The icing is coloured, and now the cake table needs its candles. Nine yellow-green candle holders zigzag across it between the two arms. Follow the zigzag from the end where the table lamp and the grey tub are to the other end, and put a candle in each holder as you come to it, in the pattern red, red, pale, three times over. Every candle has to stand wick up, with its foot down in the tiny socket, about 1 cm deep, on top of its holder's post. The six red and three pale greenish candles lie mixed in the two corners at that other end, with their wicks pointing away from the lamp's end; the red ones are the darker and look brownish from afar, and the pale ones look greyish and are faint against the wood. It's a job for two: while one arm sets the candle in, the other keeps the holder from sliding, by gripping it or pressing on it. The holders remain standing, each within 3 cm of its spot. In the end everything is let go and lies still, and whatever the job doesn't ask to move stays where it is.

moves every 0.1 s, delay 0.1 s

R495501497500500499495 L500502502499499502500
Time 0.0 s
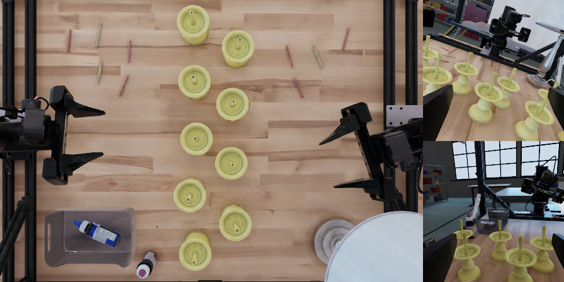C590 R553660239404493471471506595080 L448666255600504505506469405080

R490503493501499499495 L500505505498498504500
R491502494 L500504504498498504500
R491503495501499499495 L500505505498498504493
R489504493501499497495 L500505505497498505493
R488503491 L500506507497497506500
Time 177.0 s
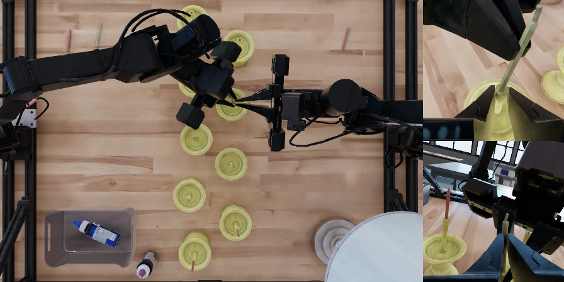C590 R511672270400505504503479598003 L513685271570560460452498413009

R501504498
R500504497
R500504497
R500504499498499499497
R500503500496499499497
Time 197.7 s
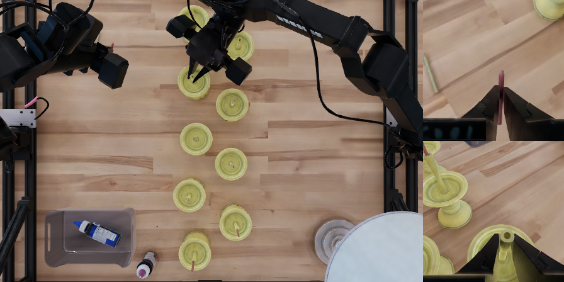C590 R488686284450560437422502563010 L446688300540586533582483445003

L520488491509507493499
L524486489511509492499
L530482486514512489498
L529482487514512489499
L527484487514512489499
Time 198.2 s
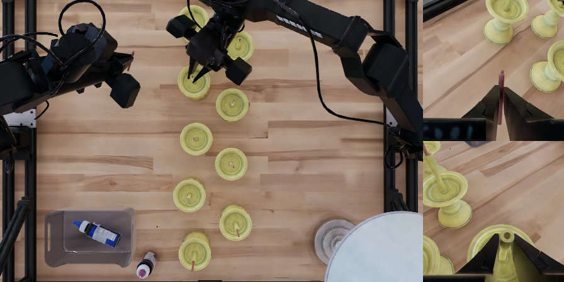C590 R488686284450560437422502563010 L459681294558571540569484429003

L526484487514511489499
L524486488514511489499
L524485489514511489499
L522487490514512490499
L521487490514512490499
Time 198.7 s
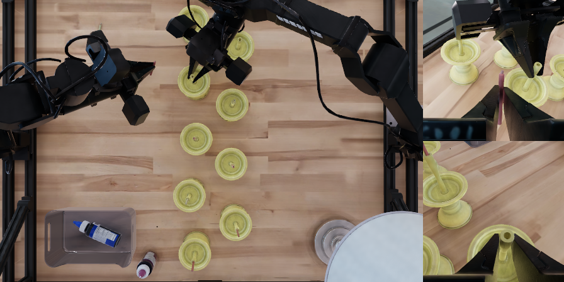C590 R488686284450560437422502563010 L472674289577548541551492414003

L519488490514512489499
L518489490514511489499
L517490491514511489499
L516490491514512490499
L514491493513511491499
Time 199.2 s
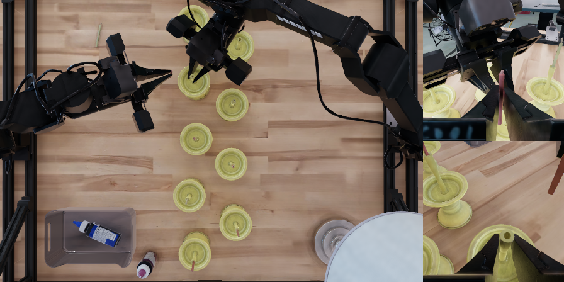C590 R488686284450560437422502563010 L481668284591524533532506406003

L513493494511509491499
L508496497506505495499
L507499498503503497499
L508502500503502498499
L507500500502502498499
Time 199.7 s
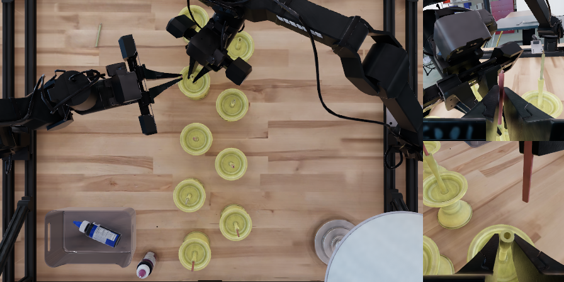C590 R488686284450560437422502563010 L486667282596511525523516404003

L506500500
L505501500
L505501501
L503500501
L503501501
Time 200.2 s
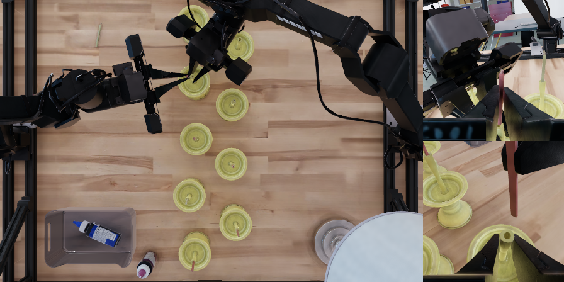C590 R488686284450560437422502563010 L489668283597510524522517404003

L504501501
L504501500
L503500500
L502500500
hold
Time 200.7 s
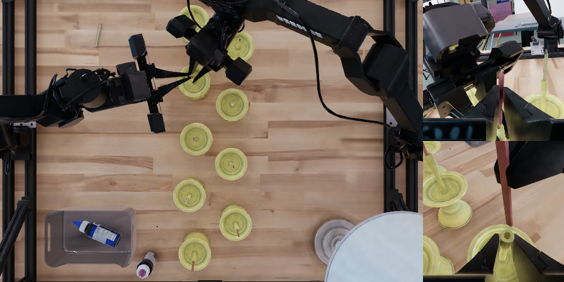C590 R488686284450560437422502563010 L490669283597510524522517404003

hold
L501498500
L501498500
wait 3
L501502501
L502503503
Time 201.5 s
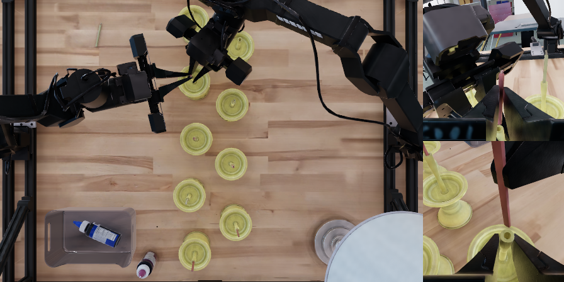C590 R488686284450560437422502563010 L491669283597510523521517404003

L502503503
L501502503
L500502502
L499502500
L499503499
